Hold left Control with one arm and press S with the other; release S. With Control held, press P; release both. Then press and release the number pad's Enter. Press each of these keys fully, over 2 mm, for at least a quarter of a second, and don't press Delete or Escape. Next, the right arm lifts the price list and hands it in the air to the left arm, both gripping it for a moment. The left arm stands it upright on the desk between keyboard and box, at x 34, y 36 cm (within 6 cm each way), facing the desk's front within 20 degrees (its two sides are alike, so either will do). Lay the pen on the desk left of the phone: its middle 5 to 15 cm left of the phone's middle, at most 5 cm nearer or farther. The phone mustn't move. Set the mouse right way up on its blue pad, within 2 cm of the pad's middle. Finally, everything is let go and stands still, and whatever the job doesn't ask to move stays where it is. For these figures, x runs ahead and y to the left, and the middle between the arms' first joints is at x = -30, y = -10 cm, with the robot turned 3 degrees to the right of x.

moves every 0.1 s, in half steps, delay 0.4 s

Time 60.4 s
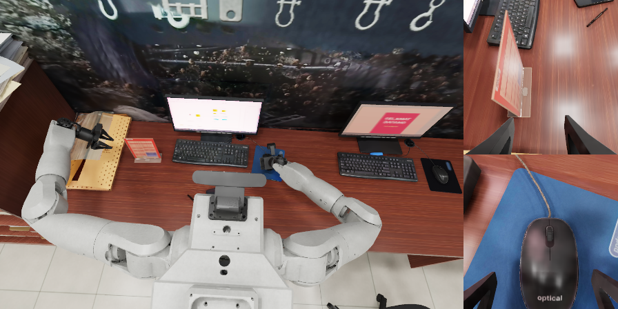C560 R561818423488582556598502519085e635750311 L358771416574567502502500400045e350717313

R517482479
R508492492
R506498500
hold
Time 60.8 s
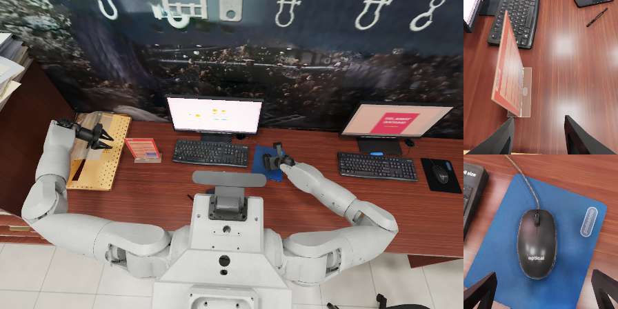C560 R565808417488582557598501519085e642744306 L358771416574567502502500400045e350717313

hold
hold
hold
hold
hold
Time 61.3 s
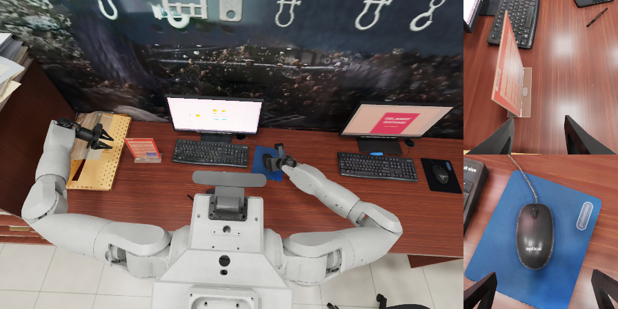C560 R566807415489582557598501519085e644742305 L358771416574567502502500400045e350717313

hold
hold
hold
hold
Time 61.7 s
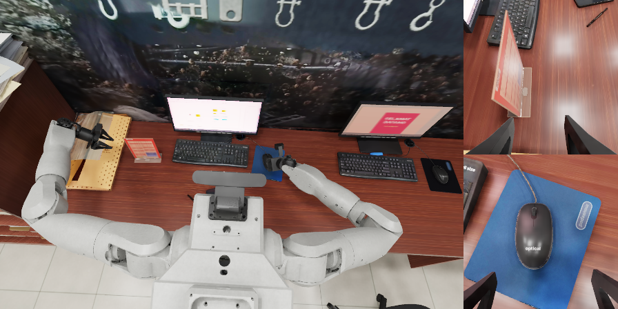C560 R566807414489582556598500519085e644742305 L358771416574567502502500400045e350717313

hold
hold
hold
hold
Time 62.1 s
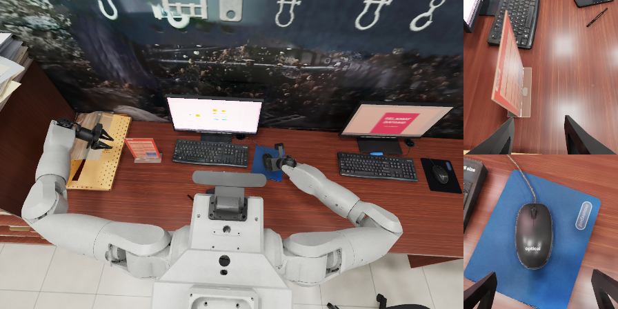C560 R566807415489582556598500519085e644742305 L358771416574567502502500400045e350717313

done
